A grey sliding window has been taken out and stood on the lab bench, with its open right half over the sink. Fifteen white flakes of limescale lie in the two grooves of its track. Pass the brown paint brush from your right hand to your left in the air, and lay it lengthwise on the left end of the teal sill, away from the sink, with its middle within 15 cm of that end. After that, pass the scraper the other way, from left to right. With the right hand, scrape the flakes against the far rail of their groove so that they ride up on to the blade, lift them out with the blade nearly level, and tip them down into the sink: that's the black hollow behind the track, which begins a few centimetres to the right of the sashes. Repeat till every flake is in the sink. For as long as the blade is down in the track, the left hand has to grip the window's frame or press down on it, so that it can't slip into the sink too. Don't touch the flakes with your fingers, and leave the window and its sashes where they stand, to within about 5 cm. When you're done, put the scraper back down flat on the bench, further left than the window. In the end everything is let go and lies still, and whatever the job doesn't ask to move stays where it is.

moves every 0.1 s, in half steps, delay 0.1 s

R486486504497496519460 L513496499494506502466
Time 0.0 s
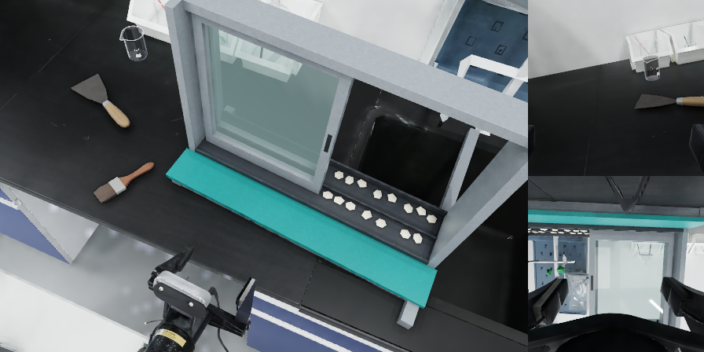C558 R491669313542525587410501543099 L353659373542505591588521458098

R473472509493490535460 L526494500487514506466
R460444524485488556462 L543488499480522509481
R454422535479490568481 L556472500478528509500
R452412562468496568493 L565462500481530511500
R450414582459502567500 L568464501481530511500
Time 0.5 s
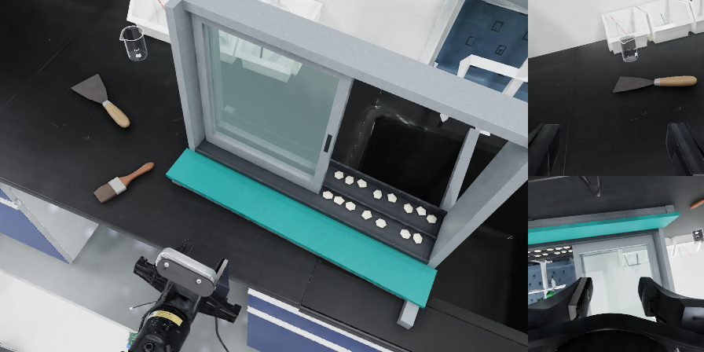C558 R484661317525545586410478537047 L359662372551520584581521446065

R451432608454508555500 L574468501479530511500
R454450622450514541500 L579472501479530511500
R455478628453516527500 L582478499480530513500
R451496630456514519500 L584482499482528514500
R448518622459514511500 L585486494482528514500
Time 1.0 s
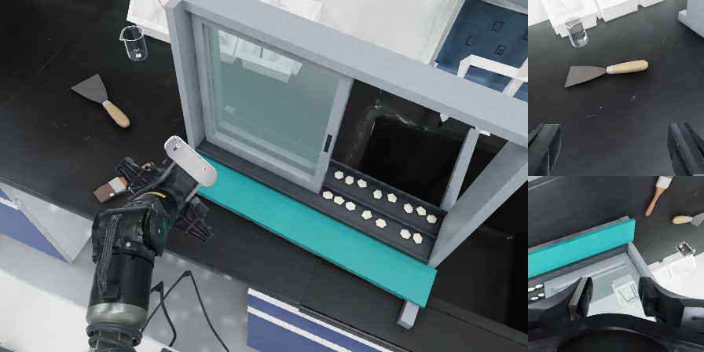C558 R471652341506576564423462552047 L374661372563541566565518427065

R447532616461514506500 L586490492484526513500
R448546603466514502500 L585494490486526513500
R449554594467514499500 L584496488486524513500
R450564582470514496500 L582500484488524514500
R451566573471514493500 L583502480488524514500
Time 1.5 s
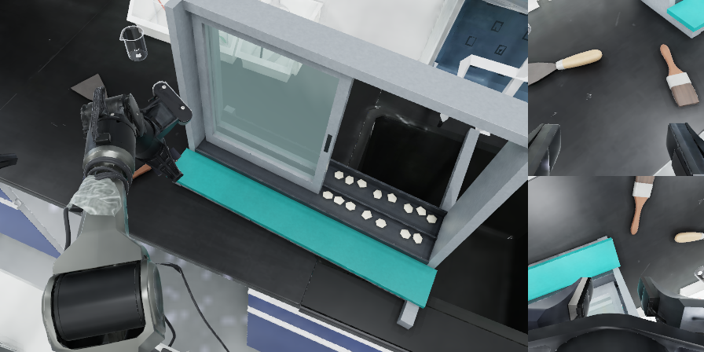C558 R457666367504592539430475567047 L389665370567557548548516414065

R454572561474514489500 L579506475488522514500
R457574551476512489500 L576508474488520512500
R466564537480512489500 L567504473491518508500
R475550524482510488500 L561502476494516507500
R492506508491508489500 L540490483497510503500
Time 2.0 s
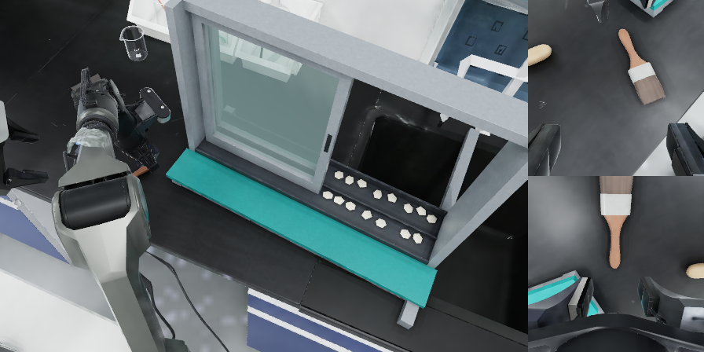C558 R444692381509598519435491575047 L403672365563570532533512406065

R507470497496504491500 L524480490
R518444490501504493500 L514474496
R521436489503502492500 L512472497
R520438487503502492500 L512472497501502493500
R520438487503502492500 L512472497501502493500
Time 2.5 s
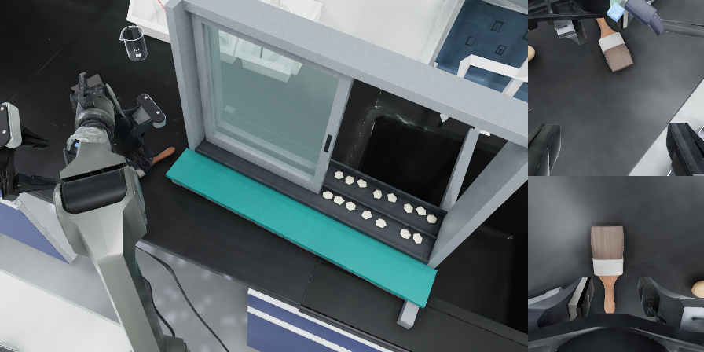C558 R441698383511598516436495576047 L406674364562573529530512405065

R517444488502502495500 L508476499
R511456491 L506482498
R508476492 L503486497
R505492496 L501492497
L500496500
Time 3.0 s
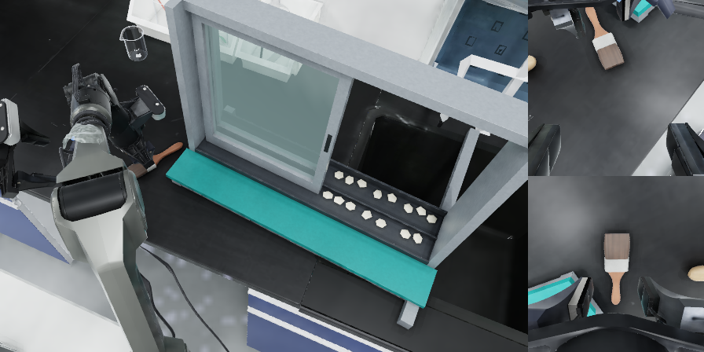C558 R443690382513598517436496577047 L407671364564571529529512405065

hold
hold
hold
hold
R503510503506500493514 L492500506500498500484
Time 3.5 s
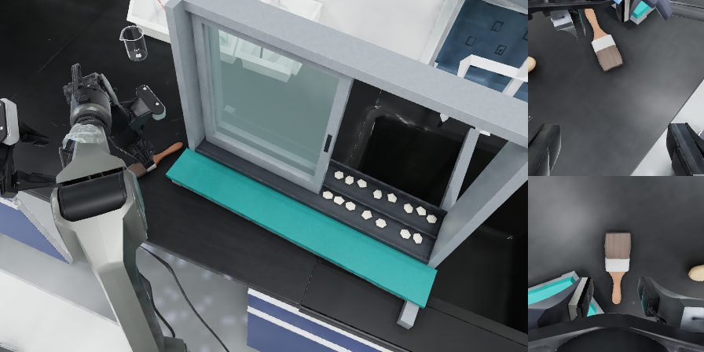C558 R443690382514598517436496577047 L407671363564571529529512405065

R505518507509502485514 L487500510500494500484
R504530509515502478507 L478502514501492502492
R502536514519502472500 L470506517499490503500
R500546515522502469500 L468510518498490505500
R504552515522502469500 L469514513498492505500
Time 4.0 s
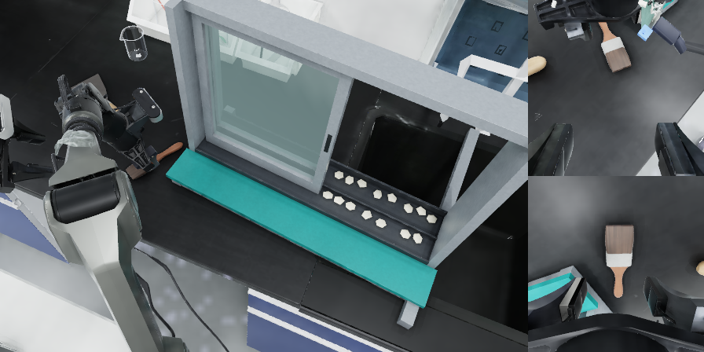C558 R445692383524594523437497578060 L406669365565570531532512406050

R502550510514500477500 L477514508498494505500
R503546507509500485500 L484514503
R503538503503498492500 L489514500
R504532498 L491514499
R501524497 L491514499
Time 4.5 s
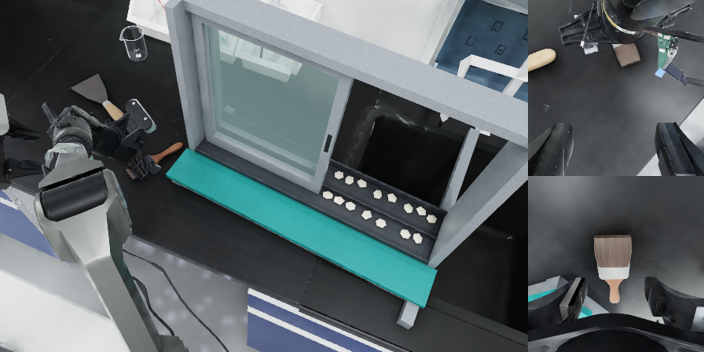C558 R445700385536587532437497578060 L403669367563570533536512407050

R503518497 L494512501
R503514497 L496508502
R503514497 L498504501
R502514495
R502512495
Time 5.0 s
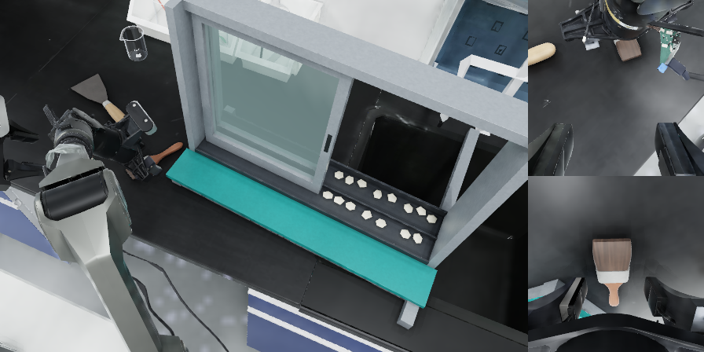C558 R445701385536587533437497578060 L402670367562571533536512407050

R501510497
R501506497
hold
hold
hold
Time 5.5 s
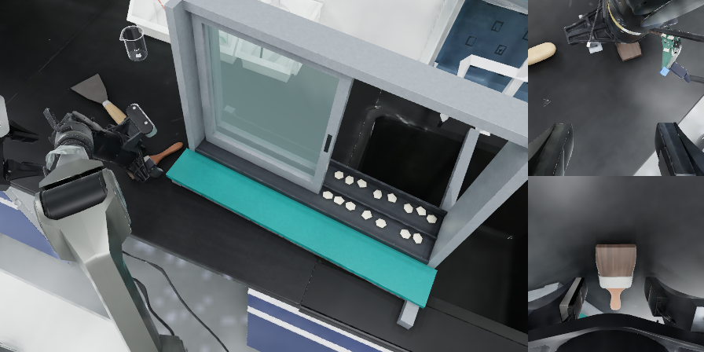C558 R446703385537587532437498577060 L402670367562571533536512407050

hold
R500500500500500500460
R500500500500502500460
R500500500500502500460
R500500500500500500466
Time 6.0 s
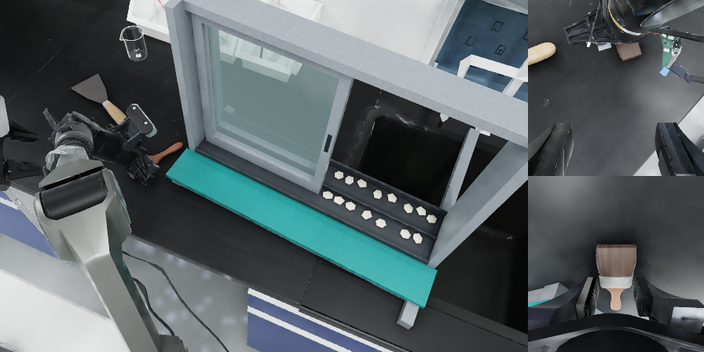C558 R446703385537587532437498577035 L402670367562571533536512407050

R502474499499498498466
R501450497499496498466
R507420486500476496490 L504500500500506500500
R510396478502456495490 L512500502502510499500
R514404468501438493490 L520498502502516499500
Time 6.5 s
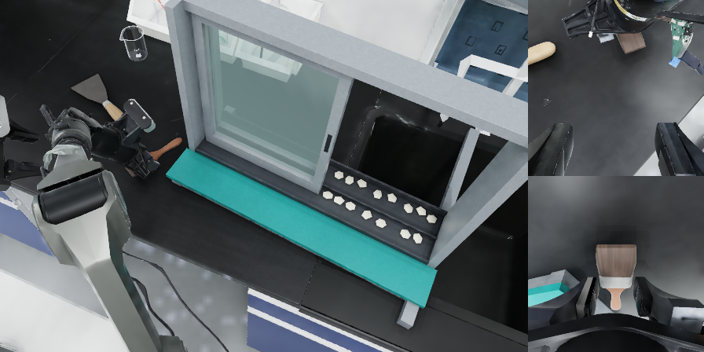C558 R446696383537586534431500573035 L402671367562572532535512407050

R516426467501428493490 L527494502501518497500
R519446468501422493490 L535486505503522497500
R518456471503420492490 L538484503503524497500
R514466472503420492490 L543484503503530497500
R510472472502422495490 L546484500503532497500
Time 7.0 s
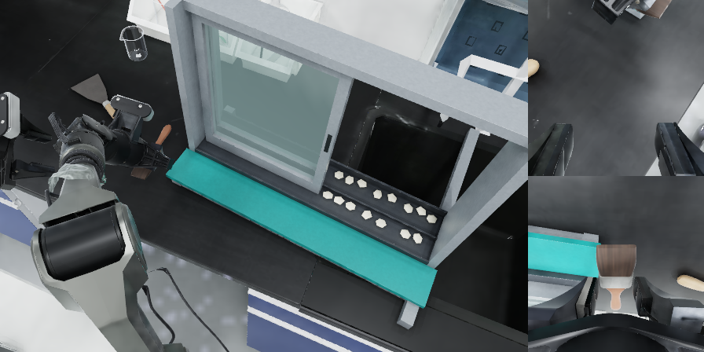C558 R451683375521585548405507530035 L407672368565572524521513403050

R507480475503428497490 L556482498502540495500
R504484479504432498490 L561480496500544496500
R500486485507440501490 L569478494500550496500
R500488489508444503490 L571474489498554494500
R499488494510448502490 L572472486498556494500
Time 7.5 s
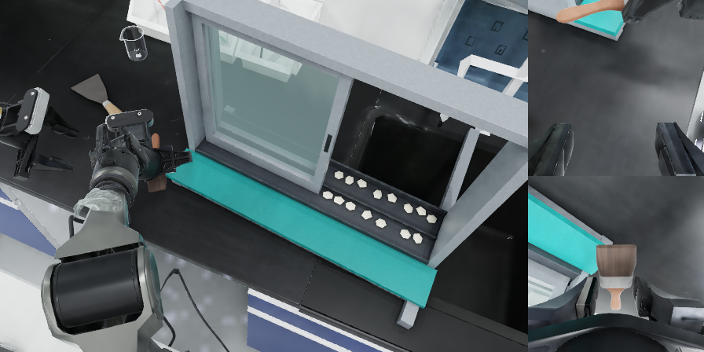C558 R455680367503587550402513484035 L416671370568572509496516401050

R500488496510452502490 L571470483497558493500
R501486497510452502490 L571470478497558493500
R503486497511452504490 L572466476494558492500
R507488491508448503490 L568472471494550492500
R509490485505444502490 L561478465492544492500
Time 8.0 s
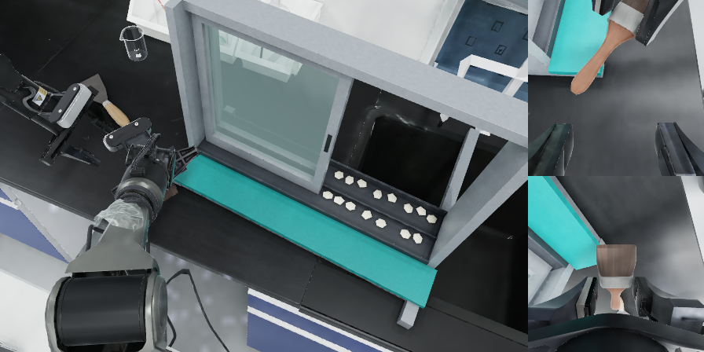C558 R457679361485587546419515444035 L433672373566573485459519411050

R507490486505446502490 L548484460492532492500
R505488487504448505490 L543486453492524491500
R500486500506470508490 L537484449492518491500
R494486511507490510490 L536482452491512489500
R491488519506504513490 L536478456491508489500
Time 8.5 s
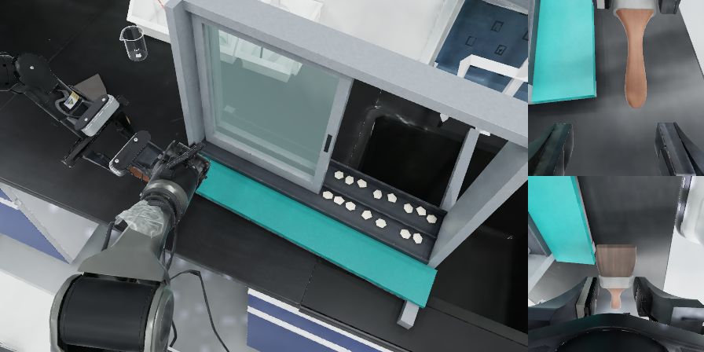C558 R460678355472589537447518417035 L441678371562575475445517418050

R490490522504508514490 L533472460493506488500
R490490522504510514490 L526462465493506488500
R490490522504510515490 L518454466492506486500
R491494519504508514490 L513450470490506487500
R494496516502506510490 L511450469490506487500
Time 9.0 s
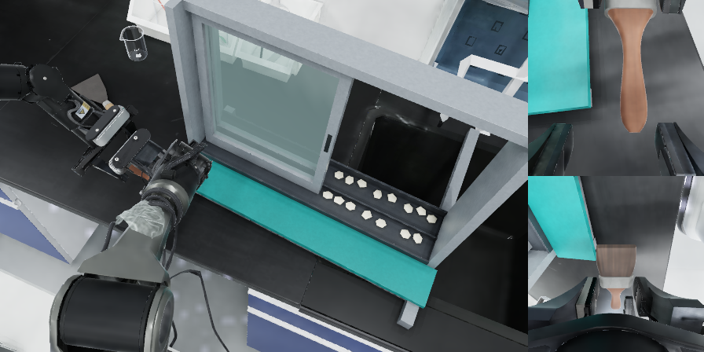C558 R459677356470587538446517418035 L444682370561575475445518419050

R496500511501504506490 L511450469491504489500
R499500507 L511450469491504489500
L508454473492506491500
L504462479494504492500
L501478487496502495500
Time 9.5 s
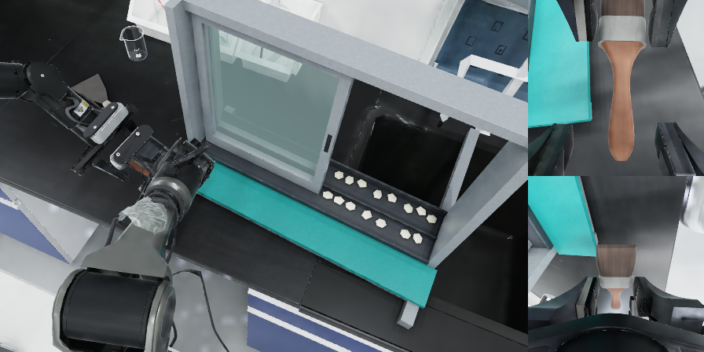C558 R459677357468586539444516419035 L445678368564572472445517418050

L499492494
L498502496
L499504498
hold
hold
L497506499500502500460
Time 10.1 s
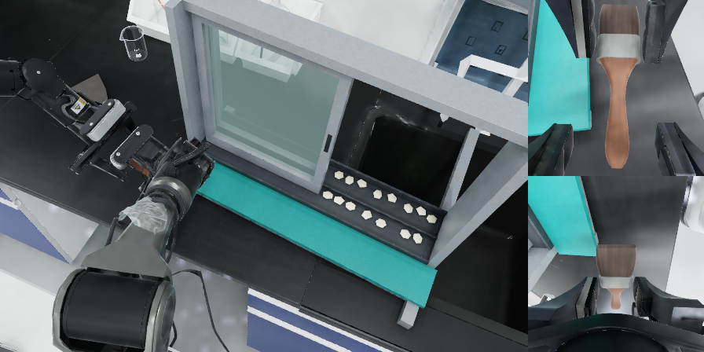C558 R459677358468586539444516419035 L446675366565570471444517419050

L497512499501502502460
L497510499501502502465
L497510499499500503484
L497510499499500503486
L497510499499500503486
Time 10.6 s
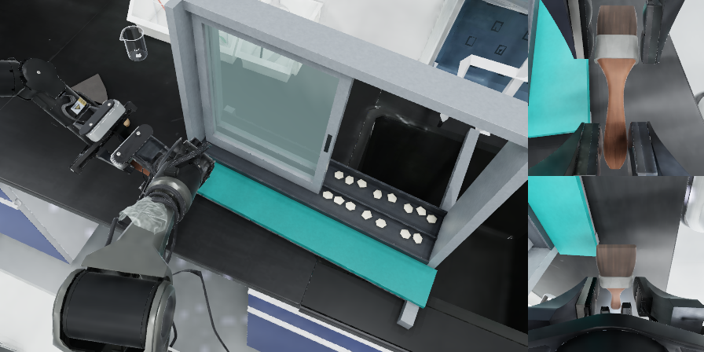C558 R459677358468586539444516419035 L446675366565570470444518419014

L497510499499500503486
L497510499
L497510499
L497510499
L497508499
L498508501
L498508501
L498506501
L498506501
L498506501
L498504501
L498504501
L498504501
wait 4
R500500500500500500526
R500500500500500500526
R517484484500500500521
R536470467 L505486502
R554460444497510499500 L508480503504500494490
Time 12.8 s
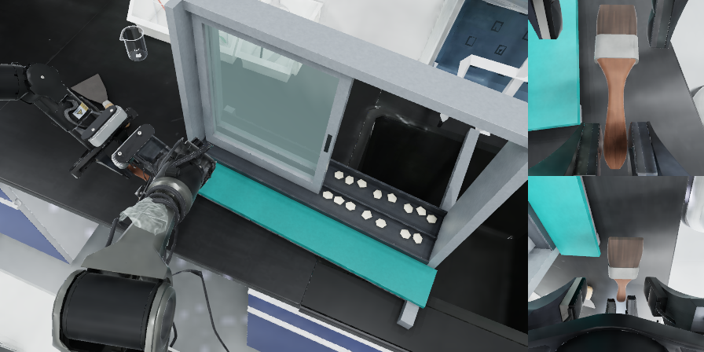C558 R460675357468586540443516420059 L445679366563572469443515419014

R564458425493516499500 L508480503502500495490
R550482418486540502500 L523488512502496495490
R533504420480562504500 L539496520502494495490
R524520429482576508500 L558510529503490497490
R523524438487582510500 L570524535502486499490
